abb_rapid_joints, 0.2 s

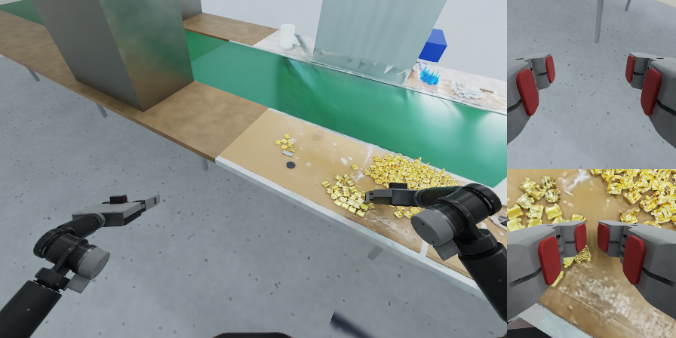R joints -81 86 -120 110 -12 -87 -147, 564 -423 15, 58 -6 -81, -11 -99 0, 23. L joints -87 -92 109 -93 22 46 -29, 607 421 -52, 74 1 -67, 2 -100 0, 105. Torso joints 31. Base. Camera 80 -2 701, 67 0 -74, 0 -100 0
T_ROB_R: MoveAbsJ [-81.3,85.6,-119.6,110.5,-12.4,-86.7,-146.8], vmax, fine, tool0;
T_ROB_R: g_MoveTo 22.8;
T_ROB_L: MoveAbsJ [-87.2,-91.7,108.5,-92.6,22.1,46.4,-29.1], vmax, fine, tool0;
T_ROB_L: g_MoveTo 105.2;
Set_torso [31.0];
Set_base [0.0,0.0,0.0];

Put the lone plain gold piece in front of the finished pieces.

T_ROB_R: MoveAbsJ [-84.2,83.8,-121.2,115.1,-13.1,-88.2,-145.6], vmax, fine, tool0;
T_ROB_R: g_MoveTo 21.5;
T_ROB_L: g_MoveTo 104.6;
